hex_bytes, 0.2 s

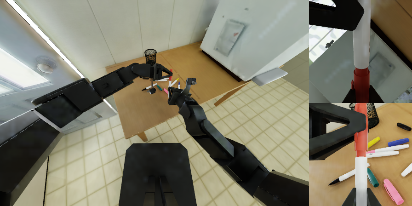R 85 354 286, -37 26 89, 88 40 25, 10. L 80 313 349, 97 21 11, -23 74 63, 12. Base. Camera 470, 0 87 50, 100 0 0

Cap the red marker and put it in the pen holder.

836801822800800800F9C83E802804800800800FFF800800800
